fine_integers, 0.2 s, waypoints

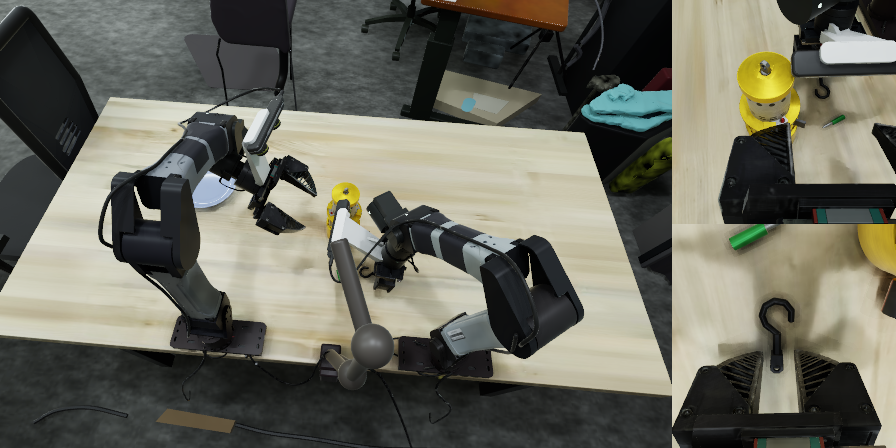R 183 -103 13, 4 13 -99, 100 -8 3, 30. L 244 77 188, -14 -86 -49, -99 17 0, 80. Camera -170 -8 846, 50 3 -87, 9 -100 2
18277,-10345,1307,-22536,-20841,-1749,2961,24356,7708,18838,14232,-16821,8266,7994

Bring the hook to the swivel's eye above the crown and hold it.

18192,-10543,1204,-22790,-20523,-1636,2466,24359,7707,18830,14229,-16826,8273,7992
